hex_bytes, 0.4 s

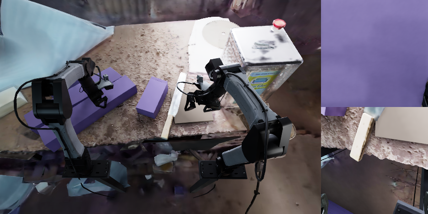R 151 701 388, -41 91 -7, 90 42 15, 97. L -326 828 511, 11 99 -6, 64 -11 -76, 97. Camera 885, 0 87 49, 100 1 0

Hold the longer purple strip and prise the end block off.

8008008008008008000007FD81E6FE8137EB7FE002
